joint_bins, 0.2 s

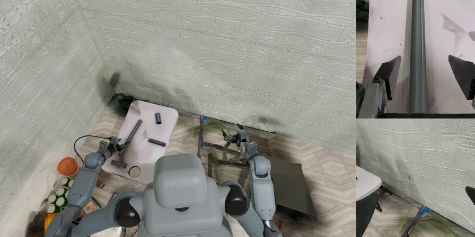R joints -99 61 71 134 40 -34 -24, 424 -333 262, 93 25 -27, 27 -96 2, 101. L joints 85 -23 -37 -105 -54 29 20, 487 342 75, 66 -39 -64, -47 -88 4, 60. Camera -124 7 1359, 50 -3 -86, -10 -99 -2

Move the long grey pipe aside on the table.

128 128 128 128 128 128 128 255 120 134 141 133 123 125 127 147
